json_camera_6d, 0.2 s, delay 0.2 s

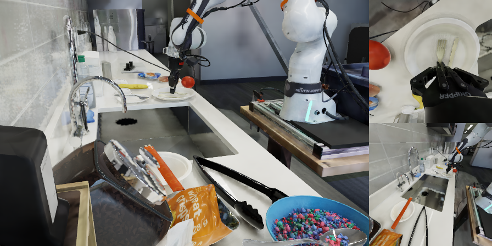R -58 -160 1440, -12 92 37, -24 34 -91, 10. Camera 553, 0 -94 -35
{"arm": {"position": [-0.058, -0.160, 1.440], "rotation": [0.963, 0.199, -0.181, -0.240, 0.336, -0.911], "gripper": 0.010}}

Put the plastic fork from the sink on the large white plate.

{"arm": {"position": [-0.058, -0.160, 1.439], "rotation": [0.963, 0.199, -0.181, -0.240, 0.335, -0.911], "gripper": 0.032}}
